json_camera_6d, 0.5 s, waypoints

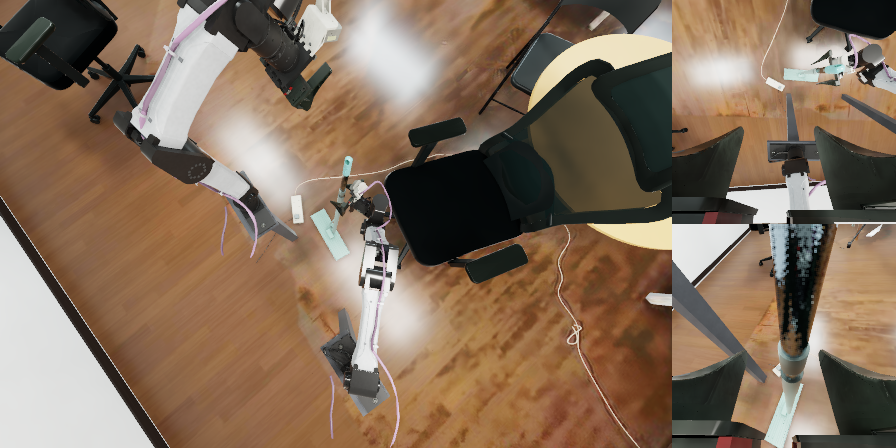R 13 -122 1010, -80 -56 21, 60 -76 25, 87. L -88 -306 568, 36 -11 93, 57 82 -12, 87. Camera 1743, 1 -17 -99
{"right": {"position": [0.013, -0.122, 1.010], "rotation": [-0.018, -0.326, -0.945, 0.598, -0.761, 0.251], "gripper": 0.087}, "left": {"position": [-0.088, -0.306, 0.568], "rotation": [0.742, -0.568, -0.355, 0.567, 0.815, -0.119], "gripper": 0.087}}

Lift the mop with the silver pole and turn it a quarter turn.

{"right": {"position": [0.014, -0.136, 1.007], "rotation": [-0.013, -0.319, -0.948, 0.629, -0.739, 0.240], "gripper": 0.005}, "left": {"position": [-0.088, -0.306, 0.568], "rotation": [0.742, -0.568, -0.356, 0.567, 0.815, -0.119], "gripper": 0.087}}
